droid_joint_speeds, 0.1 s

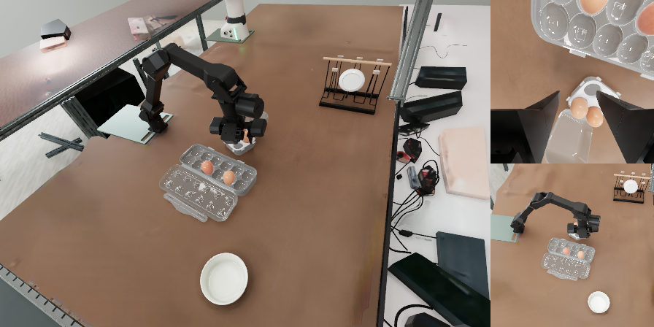R joints -6 125 108 -70 -8 76, 436 -19 88, 7 13 -99, -99 -14 -8, 56. Camera 752 -531 651, -35 56 -75, 90 42 -11

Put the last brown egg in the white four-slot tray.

[-0.54, 0.59, 0.85, -0.43, 0.58, 0.22, 0.33]
